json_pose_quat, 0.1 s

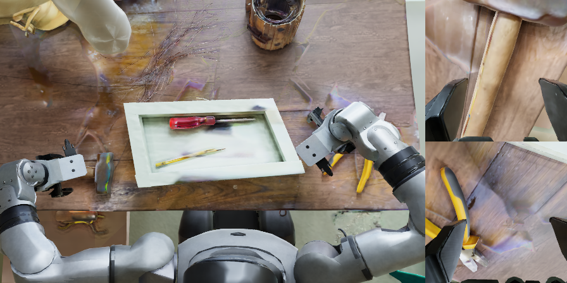R 255 -191 98, 2 4 -100, 76 64 4, 77. L 156 391 61, 1 -7 -100, -97 -26 1, 62. Camera 145 -1 858, 12 6 -99, 2 -100 -6
{"right": {"position": [0.255, -0.191, 0.098], "rotation": [0.001, 0.421, 0.907, 0.021], "gripper": 0.077}, "left": {"position": [0.156, 0.391, 0.061], "rotation": [0.026, 0.792, -0.610, 0.024], "gripper": 0.062}}

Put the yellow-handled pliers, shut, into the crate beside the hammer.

{"right": {"position": [0.251, -0.207, 0.095], "rotation": [-0.009, 0.398, 0.917, 0.021], "gripper": 0.078}, "left": {"position": [0.159, 0.381, 0.065], "rotation": [0.013, 0.849, -0.528, 0.005], "gripper": 0.063}}
